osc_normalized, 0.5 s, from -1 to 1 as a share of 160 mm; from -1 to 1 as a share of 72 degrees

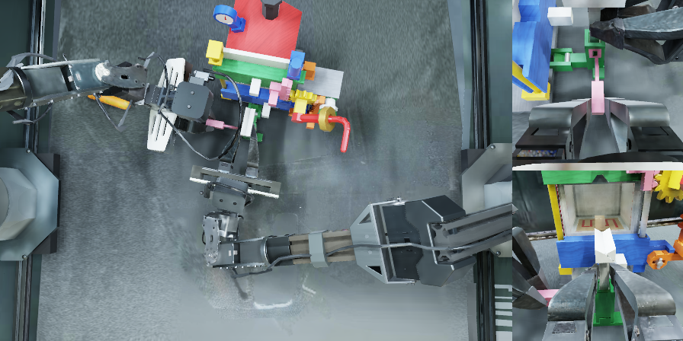R 123 19 83, 98 -21 0, -21 -98 0, 9. L 144 89 52, -14 -61 -78, -98 22 0, 11. Camera 2 -2 719, 8 1 -100, -1 -100 -1

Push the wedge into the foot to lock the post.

[0.000, 0.000, 0.000, 0.000, 0.000, 0.000, 1.00, 0.002, 0.000, 0.004, 0.000, 0.000, 0.000, 1.00]
